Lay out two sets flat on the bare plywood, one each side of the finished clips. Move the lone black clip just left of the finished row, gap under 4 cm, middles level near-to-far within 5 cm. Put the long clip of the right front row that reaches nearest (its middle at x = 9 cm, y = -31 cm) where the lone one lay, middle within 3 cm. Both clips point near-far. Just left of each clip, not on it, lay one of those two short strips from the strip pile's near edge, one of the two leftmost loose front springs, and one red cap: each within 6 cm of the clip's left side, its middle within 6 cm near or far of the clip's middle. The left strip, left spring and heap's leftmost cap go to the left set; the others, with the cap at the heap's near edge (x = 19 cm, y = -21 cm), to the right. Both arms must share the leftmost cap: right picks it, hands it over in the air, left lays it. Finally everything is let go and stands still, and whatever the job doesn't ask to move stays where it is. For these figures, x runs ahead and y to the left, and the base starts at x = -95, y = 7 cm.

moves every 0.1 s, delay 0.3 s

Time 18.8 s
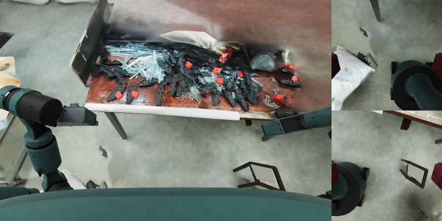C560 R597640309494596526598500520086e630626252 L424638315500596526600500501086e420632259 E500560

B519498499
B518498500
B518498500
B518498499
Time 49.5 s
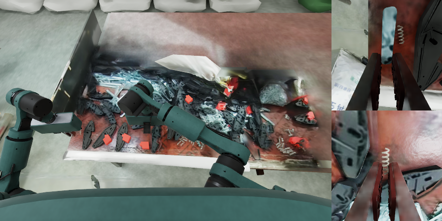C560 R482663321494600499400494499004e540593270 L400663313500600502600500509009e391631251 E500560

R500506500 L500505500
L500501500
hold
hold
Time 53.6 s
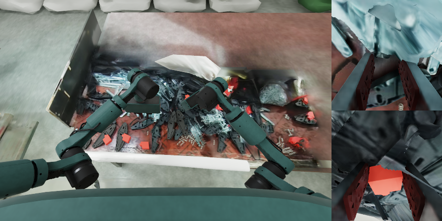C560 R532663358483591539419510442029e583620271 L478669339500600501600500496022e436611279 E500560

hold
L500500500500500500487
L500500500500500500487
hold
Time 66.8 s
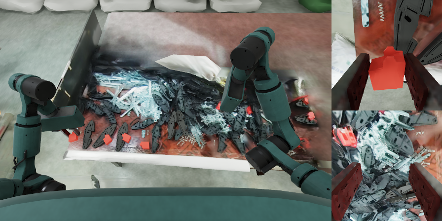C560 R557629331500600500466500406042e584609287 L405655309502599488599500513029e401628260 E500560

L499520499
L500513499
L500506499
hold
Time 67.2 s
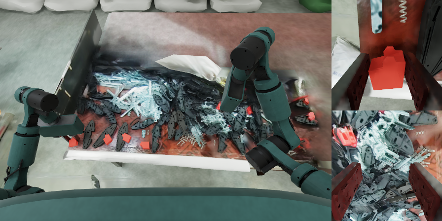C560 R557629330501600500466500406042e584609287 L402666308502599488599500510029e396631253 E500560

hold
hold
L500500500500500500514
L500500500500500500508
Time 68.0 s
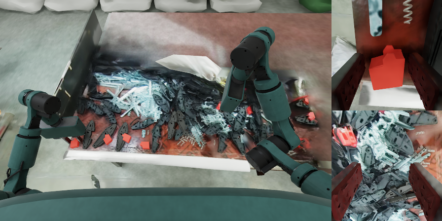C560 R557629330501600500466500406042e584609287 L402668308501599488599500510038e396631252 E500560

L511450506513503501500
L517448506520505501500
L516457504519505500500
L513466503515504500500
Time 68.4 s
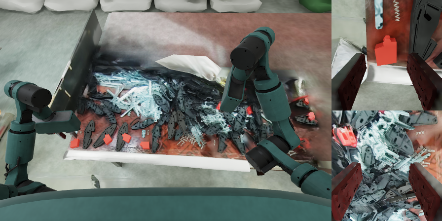C560 R557629330501600500466500406042e584609287 L403654309500600494600500508037e397629257 E500560

L508478501509502501500
L505487501506501500500
L503494501
Le495499501
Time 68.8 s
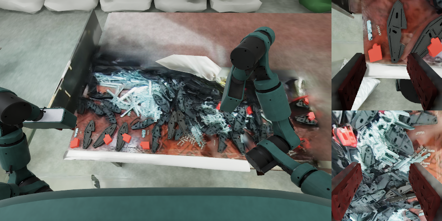C560 R557629331501600500466500406042e584609287 L409637311500598518600500502037e399629260 E500560

Le495499501
hold
hold
hold
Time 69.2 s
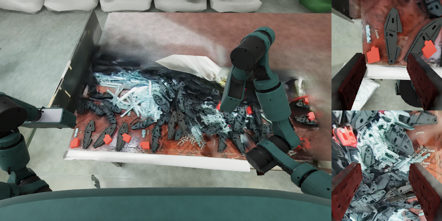C560 R557629331501600500466500406042e584609287 L410635311500598522600500501037e399628261 E500560

hold
hold
hold
hold
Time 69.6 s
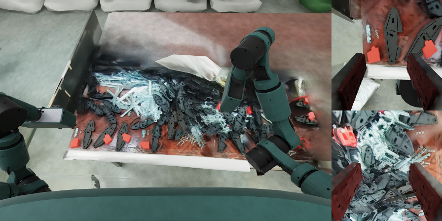C560 R557629331501600500466500406042e584609287 L410635311500598522600500501037e399628261 E500560

hold
hold
hold
hold
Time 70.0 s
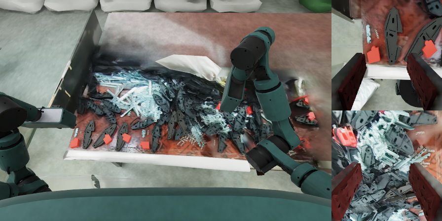C560 R557629331501600500466500406042e584609287 L410635311500598522600500501037e399628261 E500560

hold
hold
hold
hold
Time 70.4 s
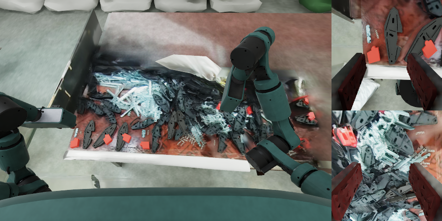C560 R557629331501600500466500406042e584609287 L410635311500598522600500501037e399628261 E500560

done
